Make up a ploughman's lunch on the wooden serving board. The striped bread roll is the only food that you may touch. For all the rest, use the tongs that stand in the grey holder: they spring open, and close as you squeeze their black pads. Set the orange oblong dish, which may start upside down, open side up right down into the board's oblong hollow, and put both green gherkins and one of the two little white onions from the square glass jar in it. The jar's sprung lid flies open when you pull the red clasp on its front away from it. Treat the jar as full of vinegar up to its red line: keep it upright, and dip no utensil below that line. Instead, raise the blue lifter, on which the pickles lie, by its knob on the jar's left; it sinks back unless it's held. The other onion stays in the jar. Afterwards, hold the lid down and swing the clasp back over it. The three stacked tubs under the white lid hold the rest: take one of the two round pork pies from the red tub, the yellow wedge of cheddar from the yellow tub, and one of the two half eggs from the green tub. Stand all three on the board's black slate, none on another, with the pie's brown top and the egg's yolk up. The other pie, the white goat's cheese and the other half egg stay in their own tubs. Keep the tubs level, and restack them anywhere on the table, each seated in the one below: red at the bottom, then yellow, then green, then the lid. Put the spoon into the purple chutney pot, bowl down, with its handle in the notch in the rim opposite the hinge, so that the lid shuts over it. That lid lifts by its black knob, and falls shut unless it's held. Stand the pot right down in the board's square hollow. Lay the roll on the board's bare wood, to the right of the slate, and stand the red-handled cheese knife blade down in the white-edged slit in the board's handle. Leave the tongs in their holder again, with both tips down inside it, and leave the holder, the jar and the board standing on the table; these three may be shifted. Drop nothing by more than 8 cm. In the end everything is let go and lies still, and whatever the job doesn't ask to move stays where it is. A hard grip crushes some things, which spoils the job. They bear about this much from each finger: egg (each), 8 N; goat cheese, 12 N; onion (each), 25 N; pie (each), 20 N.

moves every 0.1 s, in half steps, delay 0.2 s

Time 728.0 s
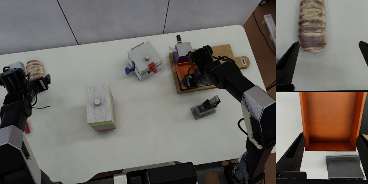C571 R552712335484595529597510522076 L400705333482571568594492533096

R503512507 L482528501499498506500
R503510505498504500490 L484524499499498506500
R504510503 L486522500
R503508505498504500490 L488522500497500504500
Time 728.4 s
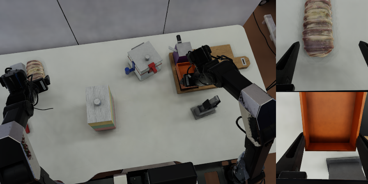C571 R552714336485595527598510519076 L397710334479570568594496534096

R506510503 L488520500
R506510503496504499490 L488520500497498504500
R504506501 L490516500
R504504503 L494512499
